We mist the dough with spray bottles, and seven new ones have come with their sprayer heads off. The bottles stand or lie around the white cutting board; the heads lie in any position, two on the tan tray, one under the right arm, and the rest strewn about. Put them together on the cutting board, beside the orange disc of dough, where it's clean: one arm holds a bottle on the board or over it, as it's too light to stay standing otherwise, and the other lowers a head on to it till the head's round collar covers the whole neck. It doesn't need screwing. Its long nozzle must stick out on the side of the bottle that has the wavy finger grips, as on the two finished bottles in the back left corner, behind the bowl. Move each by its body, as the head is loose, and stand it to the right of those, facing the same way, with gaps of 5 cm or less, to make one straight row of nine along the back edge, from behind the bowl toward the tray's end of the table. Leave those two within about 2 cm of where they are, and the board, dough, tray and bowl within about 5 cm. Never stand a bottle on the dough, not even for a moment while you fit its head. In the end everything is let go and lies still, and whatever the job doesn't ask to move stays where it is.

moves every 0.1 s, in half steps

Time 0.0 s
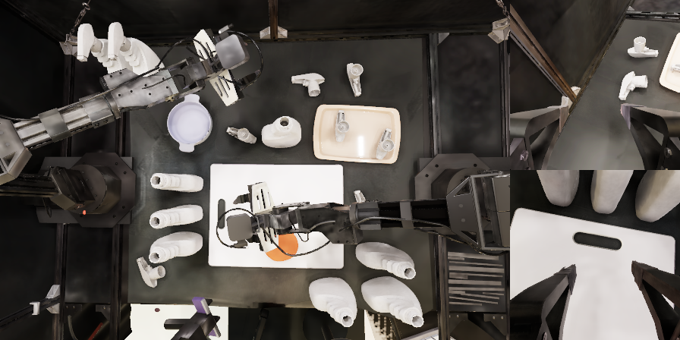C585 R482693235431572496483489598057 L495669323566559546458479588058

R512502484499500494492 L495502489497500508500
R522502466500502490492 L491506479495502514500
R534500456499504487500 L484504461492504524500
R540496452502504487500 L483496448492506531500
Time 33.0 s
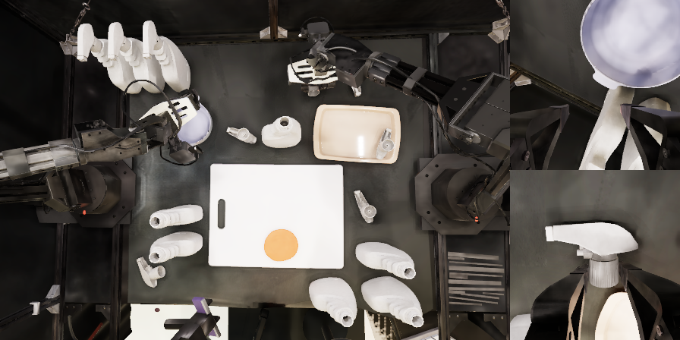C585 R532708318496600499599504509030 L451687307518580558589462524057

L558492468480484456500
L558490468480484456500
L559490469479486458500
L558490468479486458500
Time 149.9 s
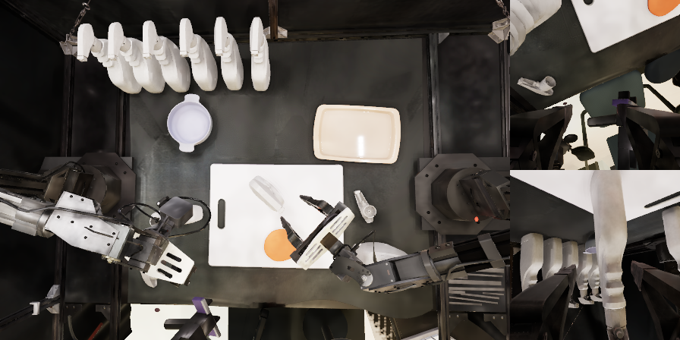C585 R514676240446568550431498428057 L453663206508593464410523538049

R483528483496504492500 L458548452530534492500
R483526483496502492500 L456556458532534493500
R482526484496504492500 L455560463532532493500
R487518488 L456564466532534493500
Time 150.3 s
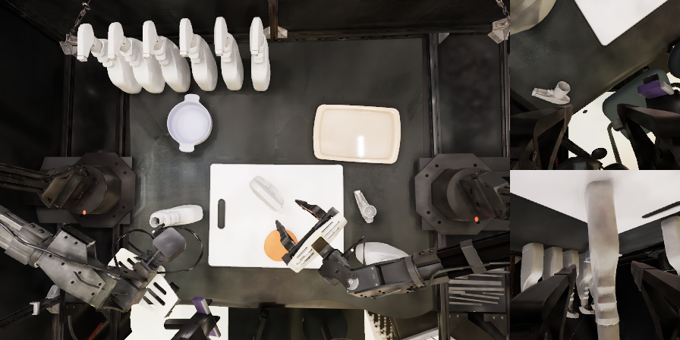C585 R512680237450571550429499430057 L446670199507597477420519557049

R492512494 L453566469530534492500
R495506496 L453570476531534491500
R497506498 L452570480533532489500
R497504498 L453572486533534489500
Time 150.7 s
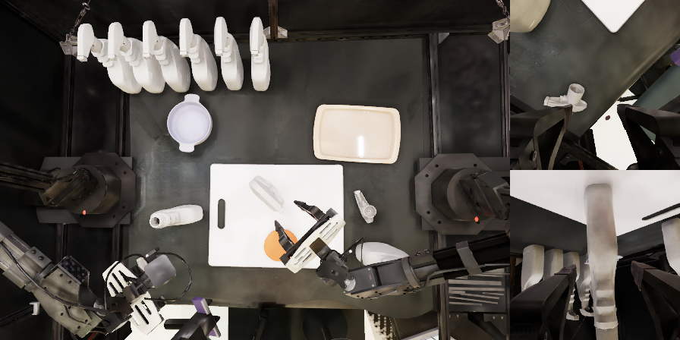C585 R512681237451571550428499431057 L437680193509599493434511574049

R496504495 L458568489528532488500
R495502496 L472552494521522491500
L477544501519518491500
L482542504517516493500
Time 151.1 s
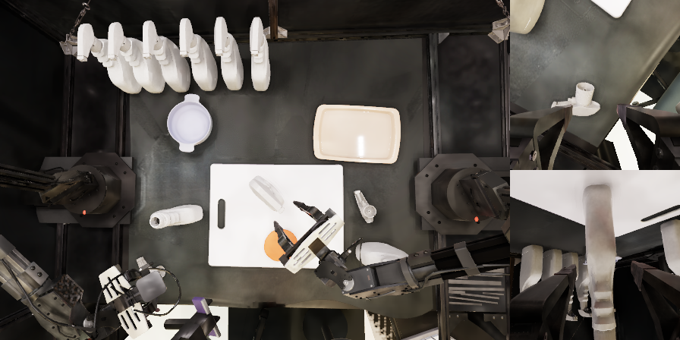C585 R511681237451572550428500430057 L430689191515599505448504585049

L481540506517516493500
L483536503515514493500
L489526505511508495500
L494524505509508494500
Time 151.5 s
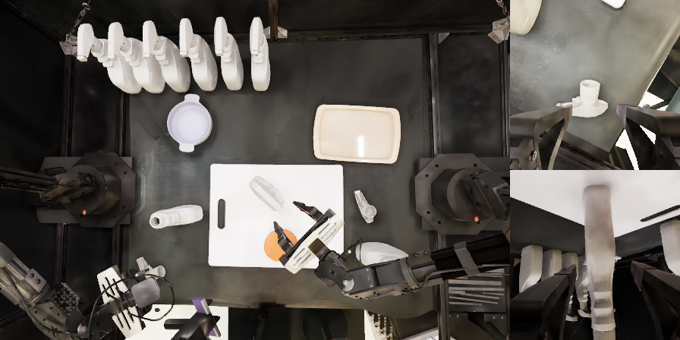C585 R511681237451572550429500430057 L426693191519598510454500589049

L494524508509508494500
L494524505508508496500
L493524507510508497500
L493522507510506497500
